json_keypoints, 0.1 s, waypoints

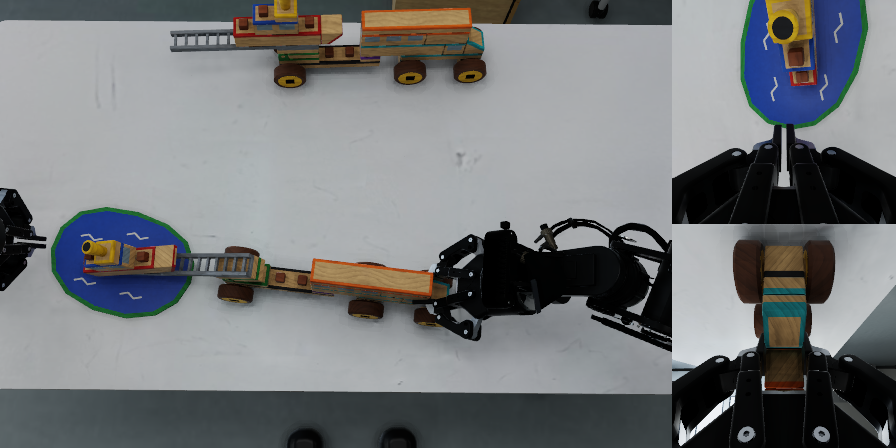R 317 -100 88, 8 70 -71, -99 11 0, 32. L 382 429 115, 19 -14 -97, -97 11 -20, 7. Camera 166 21 1005, 26 0 -97, -1 -100 0
{"right": {"points": [308.3, -183.4, 173.4, 343.4, -102.8, 87.7, 291.6, -96.9, 87.9]}, "left": {"points": [360.0, 445.7, 232.0, 369.5, 430.0, 112.7, 395.3, 427.1, 118.1]}}

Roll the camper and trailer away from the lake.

{"right": {"points": [307.7, -213.0, 173.8, 327.2, -131.0, 87.8, 307.3, -128.6, 87.9]}, "left": {"points": [361.0, 445.4, 230.9, 370.5, 429.8, 111.5, 395.8, 427.0, 116.8]}}
